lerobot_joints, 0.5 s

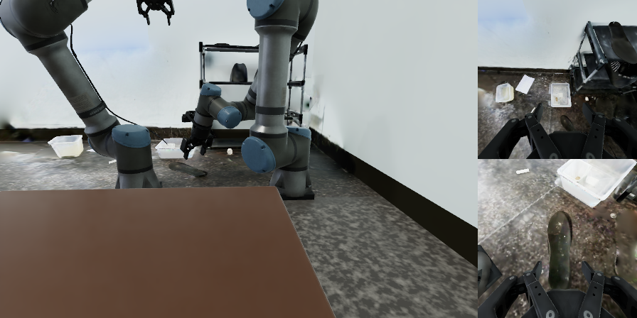R joints 132 -93 147 -169 -88 -2, 214 102 80, 31 30 -90, 68 -73 0, 83. L joints 51 -115 76 -78 -68 -35, 402 248 632, 57 2 -82, 2 -100 0, 84. Camera -869 -54 392, 96 -4 -29, -4 -100 0
{"right_j1.pos": 131.6, "right_j2.pos": -92.8, "right_j3.pos": 147.2, "right_j4.pos": -168.7, "right_j5.pos": -88.3, "right_j6.pos": -1.6, "right_grip.pos": 95, "left_j1.pos": 51.2, "left_j2.pos": -114.6, "left_j3.pos": 76.0, "left_j4.pos": -77.7, "left_j5.pos": -68.5, "left_j6.pos": -35.3, "left_grip.pos": 95}

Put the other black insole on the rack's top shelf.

{"right_j1.pos": 132.3, "right_j2.pos": -81.8, "right_j3.pos": 148.1, "right_j4.pos": -180.6, "right_j5.pos": -88.7, "right_j6.pos": -0.7, "right_grip.pos": 95, "left_j1.pos": 51.2, "left_j2.pos": -114.6, "left_j3.pos": 76.0, "left_j4.pos": -77.7, "left_j5.pos": -68.5, "left_j6.pos": -35.3, "left_grip.pos": 95}
